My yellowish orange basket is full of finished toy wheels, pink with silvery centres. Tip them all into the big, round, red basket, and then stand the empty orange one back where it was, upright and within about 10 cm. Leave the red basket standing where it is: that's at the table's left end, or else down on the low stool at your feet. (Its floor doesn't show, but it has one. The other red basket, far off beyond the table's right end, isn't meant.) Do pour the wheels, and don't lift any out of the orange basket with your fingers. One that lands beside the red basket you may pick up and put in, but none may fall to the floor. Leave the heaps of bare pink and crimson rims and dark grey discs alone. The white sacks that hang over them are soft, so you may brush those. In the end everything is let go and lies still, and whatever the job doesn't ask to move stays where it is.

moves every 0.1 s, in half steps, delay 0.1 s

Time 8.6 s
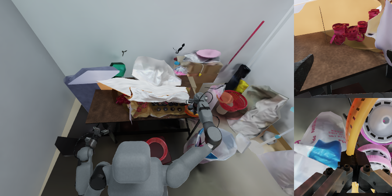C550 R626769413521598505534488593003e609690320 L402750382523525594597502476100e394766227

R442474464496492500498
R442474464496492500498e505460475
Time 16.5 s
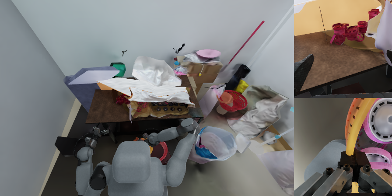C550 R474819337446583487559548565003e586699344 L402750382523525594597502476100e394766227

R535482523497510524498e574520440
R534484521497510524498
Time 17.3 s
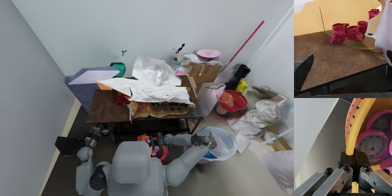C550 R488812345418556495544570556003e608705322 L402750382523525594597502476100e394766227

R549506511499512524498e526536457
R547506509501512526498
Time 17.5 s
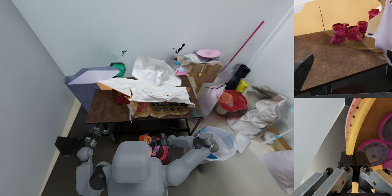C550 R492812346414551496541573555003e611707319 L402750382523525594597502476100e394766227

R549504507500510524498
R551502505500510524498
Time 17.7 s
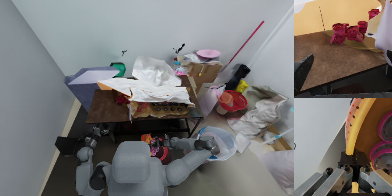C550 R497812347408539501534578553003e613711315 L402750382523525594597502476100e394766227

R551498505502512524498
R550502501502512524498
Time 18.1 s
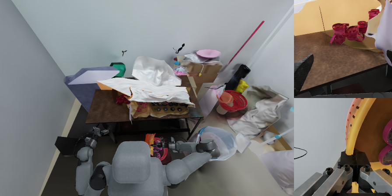C550 R507810348403521509522582553003e614717311 L402750382523525594597502476100e394766227

R530508499501506512498e502528484
R526506497501506512498
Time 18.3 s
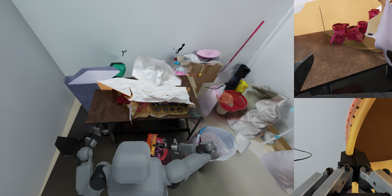C550 R512810348402514512518583553003e614721309 L402750382523525594597502476100e394766227

R526496497502506516498
R529504491501506514498
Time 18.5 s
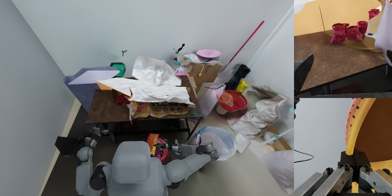C550 R514810348401509514515583553003e614723308 L402750382523525594597502476100e394766227

R523502494501504512498
R516504496501502508498
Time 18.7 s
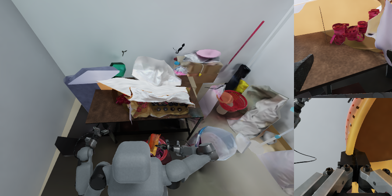C550 R517809347401504516513583554003e613725308 L402750382523525594597502476100e394766227

R508502499
R506502497501502506498e501516486
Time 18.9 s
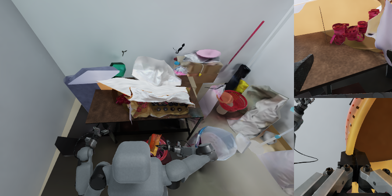C550 R519810347401501517510584554003e613727308 L402750382523525594597502476100e394766227

R510500495501504508498e500522484
R515504492501504508498
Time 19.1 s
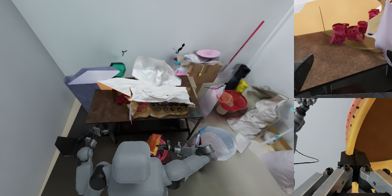C550 R519809347402499518509583555003e613729307 L402750382523525594597502476100e394766227

R516502496501504508498
R508502497
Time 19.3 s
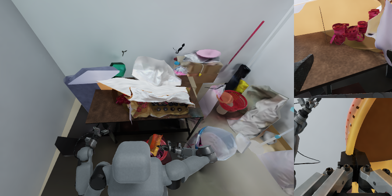C550 R521809347402496520507583555003e613730306 L402750382523525594597502476100e394766227

hold
hold
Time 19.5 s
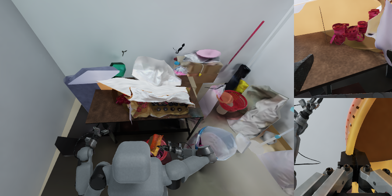C550 R522810346402495520507583555003e612731305 L402750382523525594597502476100e394766227

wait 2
R503486506499492494498
R507472513499486486498
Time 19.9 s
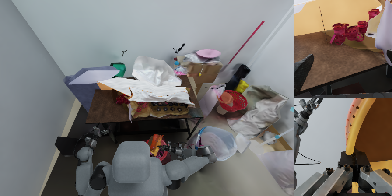C550 R522809346402496519507584554003e613730305 L402750382523525594597502476100e394766227

R517450532500482480498
R520440534500476476498
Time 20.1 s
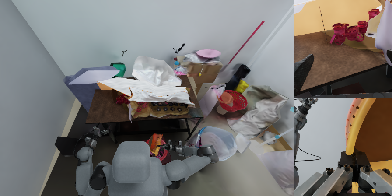C550 R523807347401502512509584554003e615725305 L402750382523525594597502476100e394766227

R520434540501474474498
R518432540503476474498e518446476
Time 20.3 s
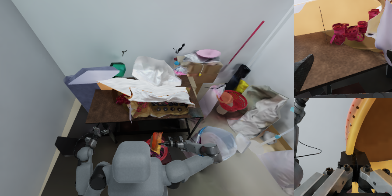C550 R525803349401509505511584553003e616719304 L402750382523525594597502476100e394766227

R520434538501476474498e514458476
R520432540501476474498
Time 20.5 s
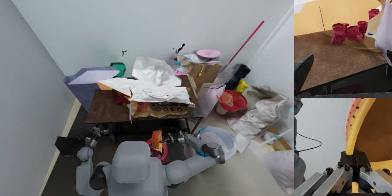C550 R528796352403522493515583554003e618712302 L402750382523525594597502476100e394766227

R522432540503478472498
R526432538503478472498
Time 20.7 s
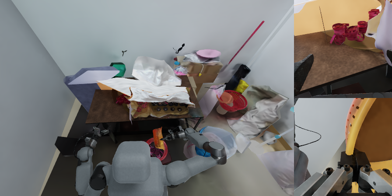C550 R530790356407532484519581555003e619709302 L402750382523525594597502476100e394766227

R532436533501480472498
R534440533503480470498
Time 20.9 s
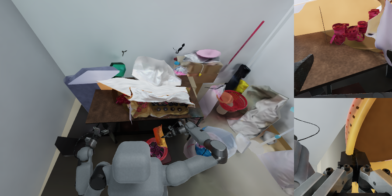C550 R533786357411540478521580556003e619706302 L402750382523525594597502476100e394766227

R539442530503482468498
R541444528502486466498
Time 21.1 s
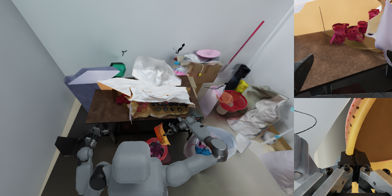C550 R538779360420552470527576559003e618701304 L402750382523525594597502476100e394766227

R548450521504490463498
R554452514504490463498
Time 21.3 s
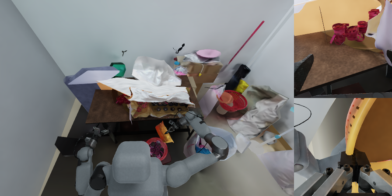C550 R541775362427559467532573560003e617697306 L402750382523525594597502476100e394766227

R563458507504492461498
R565462505504496461498
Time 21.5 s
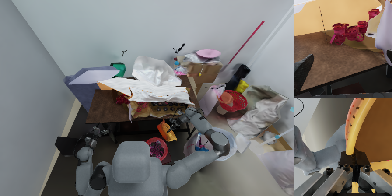C550 R548769364439571465541566563003e613682309 L402750382523525594597502476100e394766227

R568468501506498461498e451380497
R570470499506500461498
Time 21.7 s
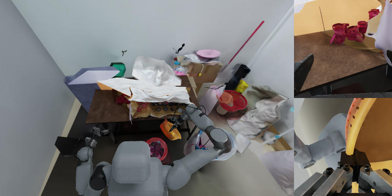C550 R554766364449579465548559564003e609671309 L402750382523525594597502476100e394766227

R572472500506500463498
R571476503506500465498e451422491
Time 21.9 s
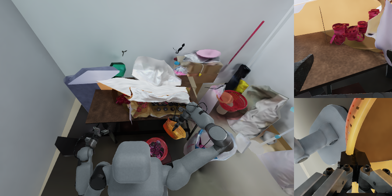C550 R561763364460586467556551566003e604660309 L402750382523525594597502476100e394766227

R570482511509498467498e451432497
R572484517509498469498
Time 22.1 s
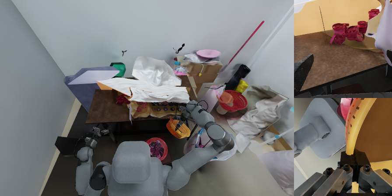C550 R568761365471591469561542567003e600653308 L402750382523525594597502476100e394766227

R571490523507496473498
R567492529508496477498
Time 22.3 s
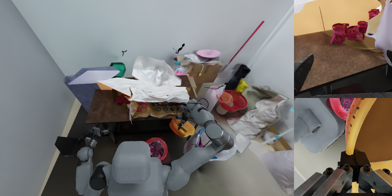C550 R575760367481594471564534569003e596649308 L402750382523525594597502476100e394766227

R566496535510496479498e457468516
R566498537510496481498e452468521
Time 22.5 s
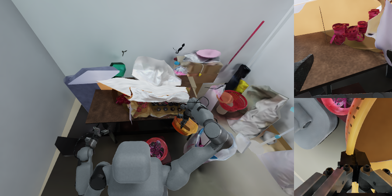C550 R580759369487595473565529571003e595648308 L402750382523525594597502476100e394766227

R568500537510494481498
R565504542508494483498
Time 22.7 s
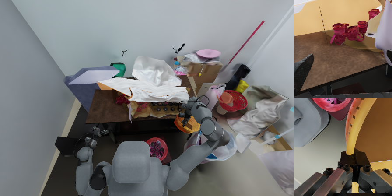C550 R588759374496597477564520574003e589644311 L402750382523525594597502476100e394766227

R559508542509494487498e481502526
R559508546509494487498e483504528
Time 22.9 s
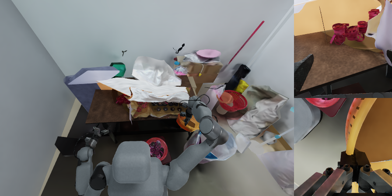C550 R592760377500598479564516575003e588644312 L402750382523525594597502476100e394766227

R561510546507494489498
R558512550509492491498
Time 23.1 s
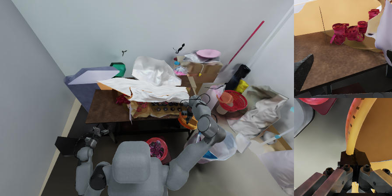C550 R599761382505598483562510578003e586645316 L402750382523525594597502476100e394766227

R554512553509492491498
R552514551509492493498
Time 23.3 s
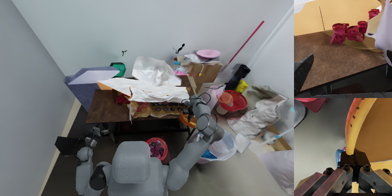C550 R605762387509599486559506580003e586647318 L402750382523525594597502476100e394766227

R552516553509492493498
R554514553507492493498
